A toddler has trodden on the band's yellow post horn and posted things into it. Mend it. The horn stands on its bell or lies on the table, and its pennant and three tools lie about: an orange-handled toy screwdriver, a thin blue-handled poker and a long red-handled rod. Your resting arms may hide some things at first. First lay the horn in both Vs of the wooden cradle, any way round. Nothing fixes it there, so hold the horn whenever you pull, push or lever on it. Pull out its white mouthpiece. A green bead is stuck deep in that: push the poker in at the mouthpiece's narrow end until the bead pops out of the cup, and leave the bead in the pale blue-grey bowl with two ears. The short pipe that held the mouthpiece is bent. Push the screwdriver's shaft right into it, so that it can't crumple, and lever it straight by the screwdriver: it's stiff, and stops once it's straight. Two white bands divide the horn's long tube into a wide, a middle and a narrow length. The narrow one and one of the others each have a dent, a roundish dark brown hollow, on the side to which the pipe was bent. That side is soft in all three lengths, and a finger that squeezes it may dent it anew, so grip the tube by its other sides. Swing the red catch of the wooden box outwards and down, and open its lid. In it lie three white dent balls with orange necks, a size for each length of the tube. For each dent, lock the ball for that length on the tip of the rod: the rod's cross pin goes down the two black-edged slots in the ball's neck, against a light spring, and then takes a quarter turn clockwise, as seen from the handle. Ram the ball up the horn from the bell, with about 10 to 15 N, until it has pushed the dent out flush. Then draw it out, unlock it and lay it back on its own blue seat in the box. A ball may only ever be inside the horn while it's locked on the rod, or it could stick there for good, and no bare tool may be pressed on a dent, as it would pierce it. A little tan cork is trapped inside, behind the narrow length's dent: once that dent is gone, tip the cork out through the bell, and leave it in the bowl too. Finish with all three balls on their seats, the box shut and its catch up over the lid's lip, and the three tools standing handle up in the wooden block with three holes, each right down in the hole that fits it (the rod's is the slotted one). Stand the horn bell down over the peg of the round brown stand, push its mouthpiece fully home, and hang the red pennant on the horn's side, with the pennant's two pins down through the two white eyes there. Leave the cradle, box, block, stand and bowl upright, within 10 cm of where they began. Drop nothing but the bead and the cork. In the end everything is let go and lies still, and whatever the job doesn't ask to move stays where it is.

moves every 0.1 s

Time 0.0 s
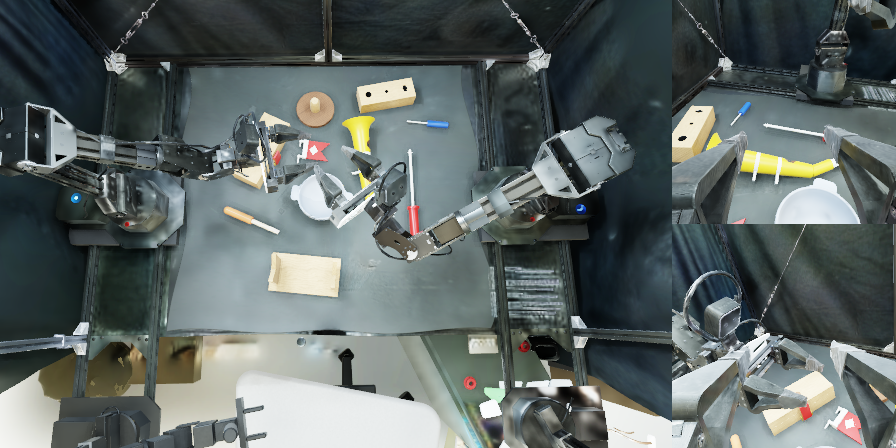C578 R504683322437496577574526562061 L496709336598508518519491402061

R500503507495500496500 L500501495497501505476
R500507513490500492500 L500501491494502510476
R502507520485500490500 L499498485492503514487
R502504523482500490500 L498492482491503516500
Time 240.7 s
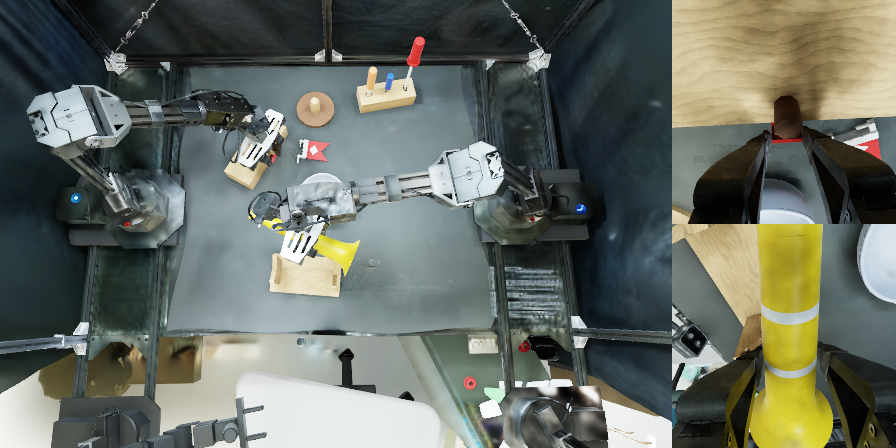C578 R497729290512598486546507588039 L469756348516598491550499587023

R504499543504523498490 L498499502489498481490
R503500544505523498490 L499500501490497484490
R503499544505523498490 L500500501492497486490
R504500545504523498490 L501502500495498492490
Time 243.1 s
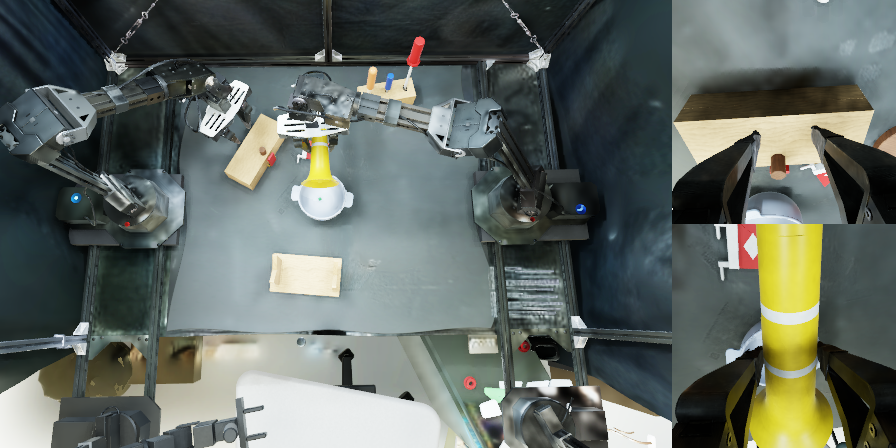C578 R498731345511599492599488498039 L448748363511599492552501586040

L475502534508502511500
L483500525506501508500
L483502525507501508500
L481504526507501509500
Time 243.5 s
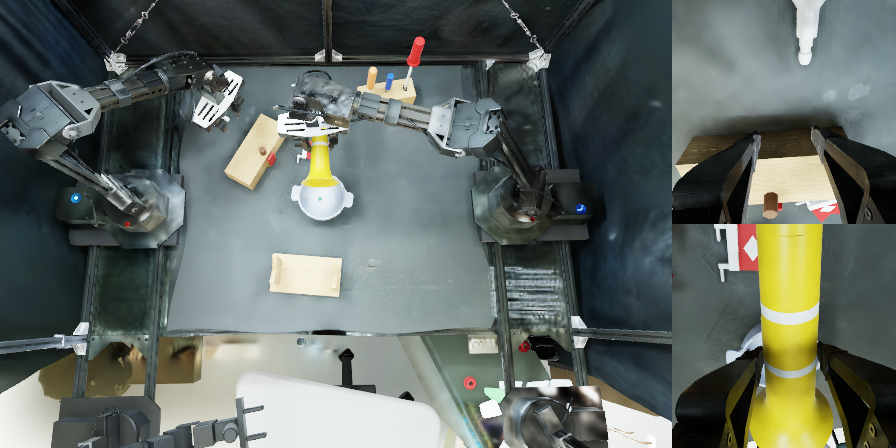C578 R498731346511599492599489498039 L440750372499600499553501585040

L479504527507501509500
L482502525506501508500
L489500518505501505500
L492500515505501504500
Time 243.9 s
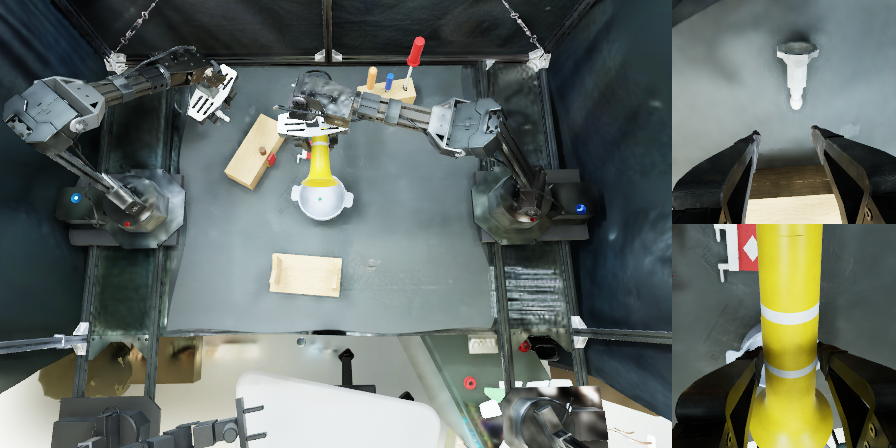C578 R499731346511599492599488498039 L434752378490599504553502585040

L493500513504501503500
L493500513504501503500
L493500512504501503500
L495500511504501502500
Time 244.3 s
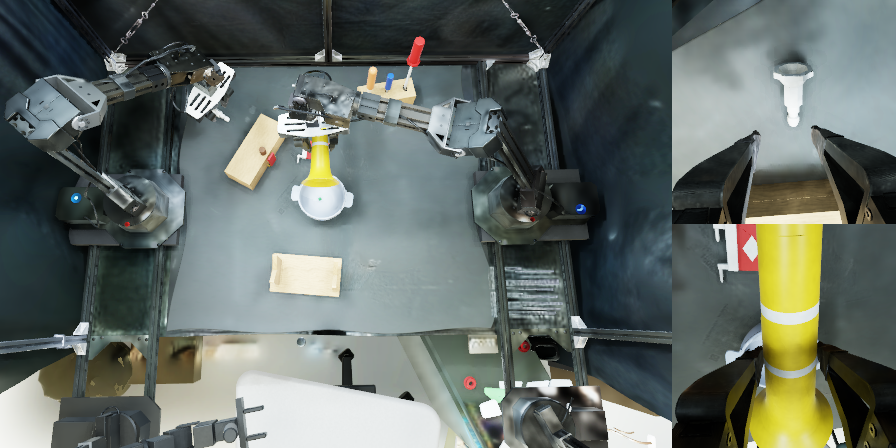C578 R499731346512599492599488498039 L431753381487599507554501584040

L495500511503501502500
L495500510503500502500
L494500510503500502500
L497498508503501501500
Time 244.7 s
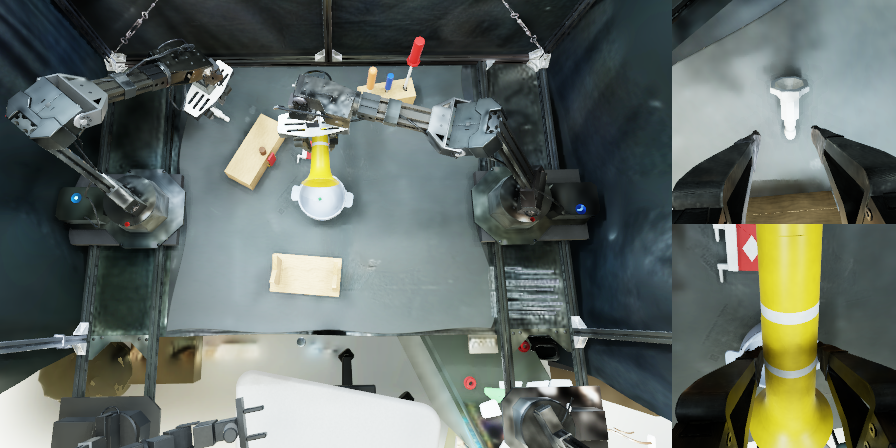C578 R499731346512599492599488498039 L430754383485598509554501584040

L499498505
L500498504
L500498503
L500498503
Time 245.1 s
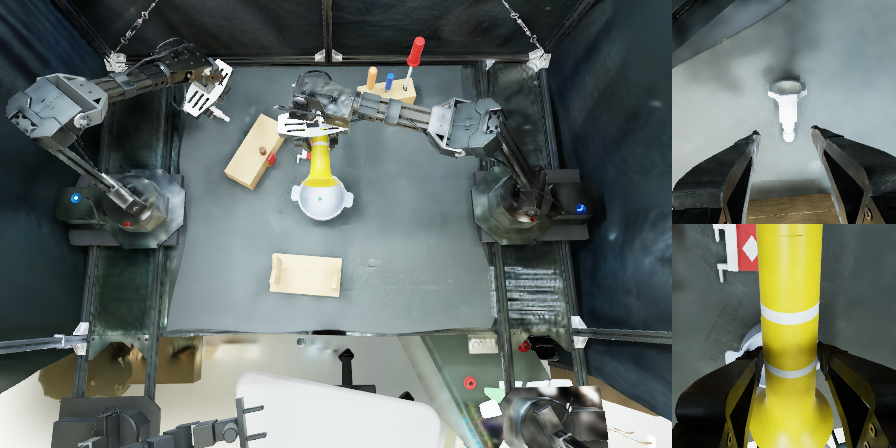C578 R499731346512599492599488498039 L429754383484598510554500584040

L500498503
L501498502
L501498502
L501498501
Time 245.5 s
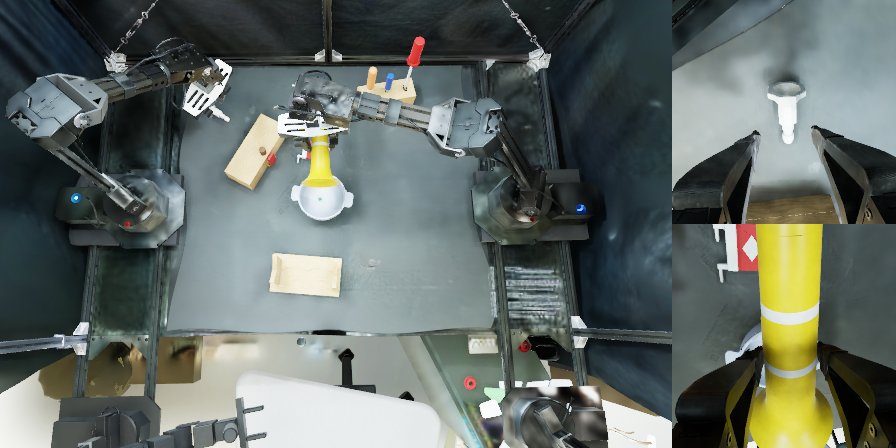C578 R499731346512599492599488498039 L429753384484598510554500584040

L501499501
L501499501
L501499501
L501499501
hold
R500502500507500500490 L499509501
R500503499513500501490 L497519502
R500502498519499502490 L495527501
R498495494522498504490 L492530499
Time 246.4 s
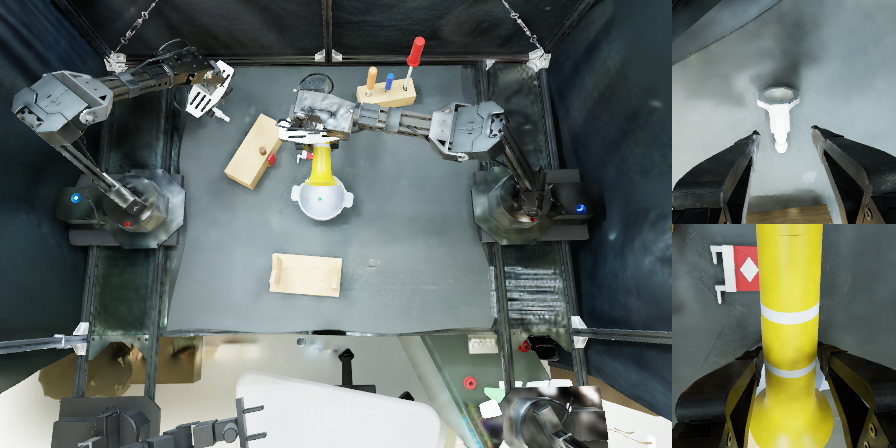C578 R499735347513599507599488494039 L429758386485598512554498584040

R498490492524498504490 L493525498
R498486492524498503490 L494518499
R499483492524498502490 L495511498
R499482491524498502490 L495507496
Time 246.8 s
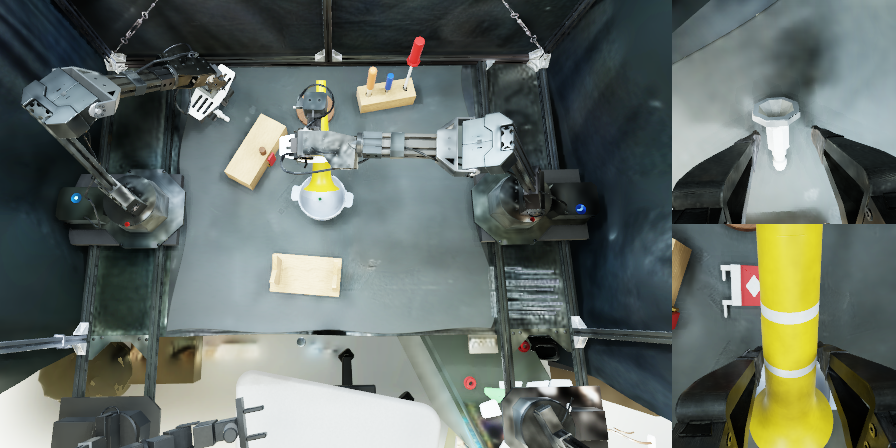C578 R499734345512595531599490492039 L429763386485598512554498584040

R498480490525498502490 L496505496
R498480490525498502490 L495505495
R499480490525498501490 L496504497
R500482489524498501490 L497502498
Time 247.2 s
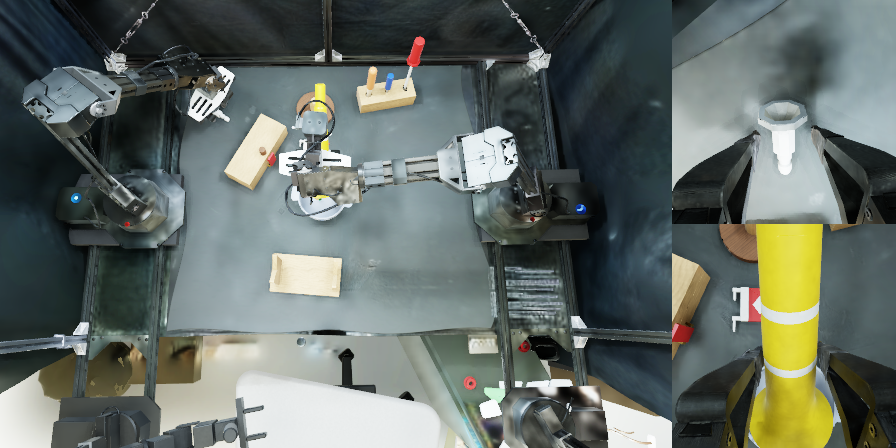C578 R499729341510580559599495490039 L428764386485598511554499584040

R500486487524499500490 L499501499500500500461
R500491486525499499490 L500501499500500500461
R499495484525499499490 L500500500500500500475
R499496484524498499490 L500500500500500500486
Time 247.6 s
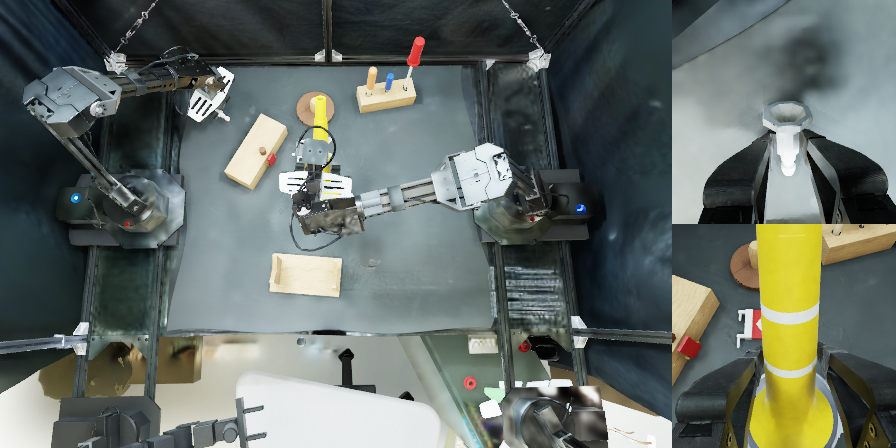C578 R499727336510562578599498489039 L428764386484598511554499584016

R499496488517498499490 L500500500500500500486
R500496491515499499490 L500500500500500500486
R500496492514500500490
R500496491514500500490
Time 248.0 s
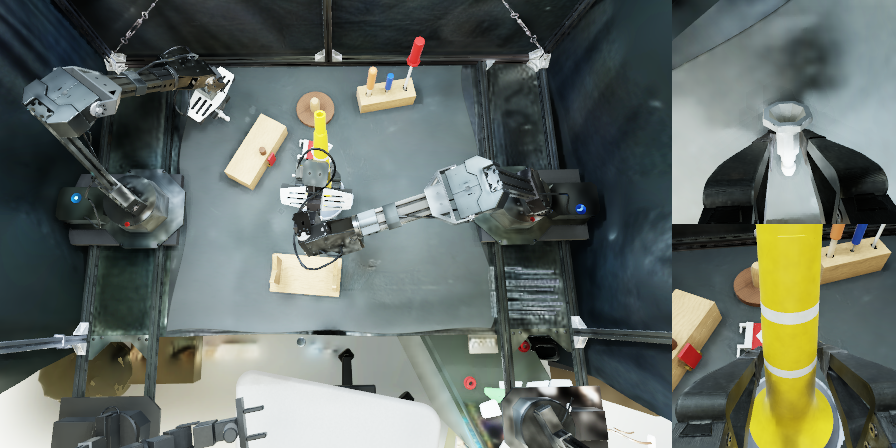C578 R500727334511548587599498489039 L428764386484598511554499584016

R499495490512499500490
R498494489512499501490
R497493489513499501490
R497494490511499501490
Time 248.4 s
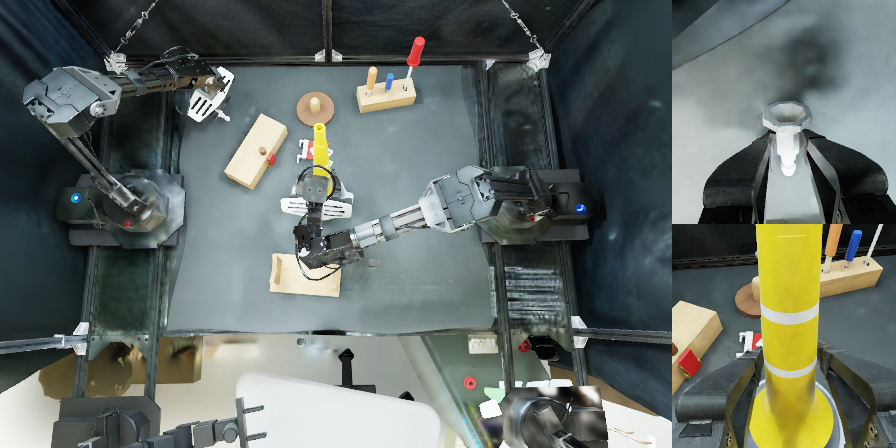C578 R500727331511536593599499489039 L428764386484598511554499584016

R498494493507499501490
R498494496504499502490
R498494497502499502490
R498495497
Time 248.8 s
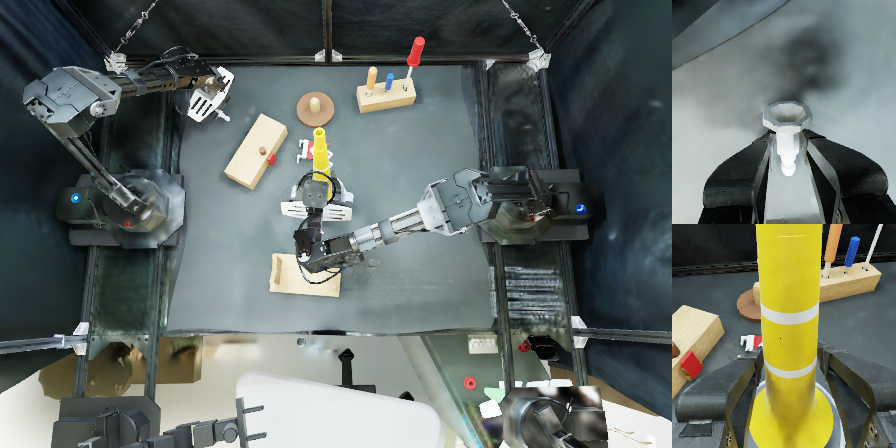C578 R500726330511533594599499489039 L428764386484598511554499584016

R498495497
R498496497
R499497498
R499498498
